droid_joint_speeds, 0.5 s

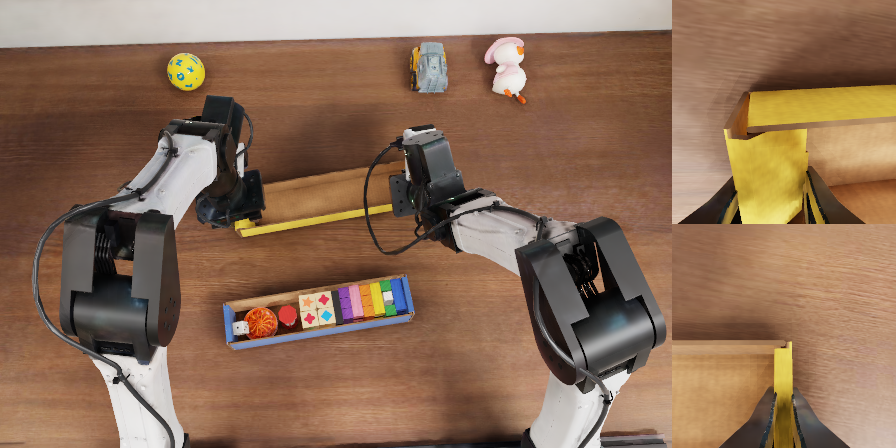R joints 20 114 60 2 8 7, 450 -112 26, 62 8 -78, 15 -99 2, 9. L joints -10 123 87 -53 7 -18, 393 165 22, -1 -12 -99, 15 -98 12, 31. Camera 33 30 896, 37 -1 -93, -3 -100 0

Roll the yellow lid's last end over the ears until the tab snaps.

[0.00, 0.00, 0.00, 0.00, 0.00, 0.00, 1.00, -0.01, -0.01, -0.01, 0.00, -0.01, -0.01, 0.68]
